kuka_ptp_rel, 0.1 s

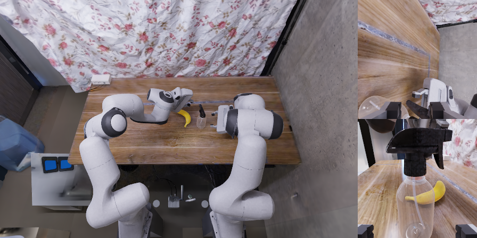R joints -7 38 -7 -115 79 104 -107, 558 -216 92, 16 91 -38, 99 -17 -1, 77. L joints 24 50 -52 -105 -49 154 71, 634 -69 178, 12 -86 -50, 7 -49 87, 27. Camera -154 -18 1248, 53 2 -85, -1 -100 -2

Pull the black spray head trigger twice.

END
